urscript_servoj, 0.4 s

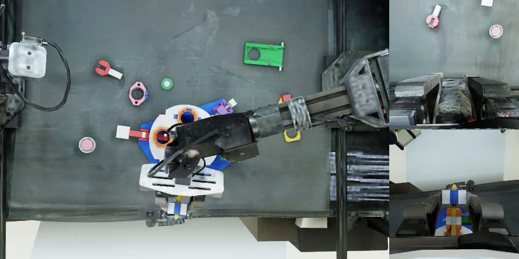R joints 15 23 -11 38 66 100, -261 -3 171, -60 7 -80, 11 99 1, 38. L joints -3 -38 32 0 89 -3, -9 291 247, 0 -12 -99, -100 1 0, 28. Camera -122 0 852, 3 -6 -100, 0 -100 6
servoj([0.2614, 0.3955, -0.1909, 0.6548, 1.1501, 1.7485]) # right
rq_move(100) # right
servoj([-0.0476, -0.6582, 0.5563, -0.0042, 1.5492, -0.0534]) # left
rq_move(141) # left

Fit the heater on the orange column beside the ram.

servoj([0.2606, 0.3972, -0.1939, 0.6450, 1.1520, 1.7519]) # right
rq_move(48) # right
servoj([-0.0502, -0.6302, 0.5627, 0.0045, 1.5450, -0.0654]) # left
rq_move(137) # left
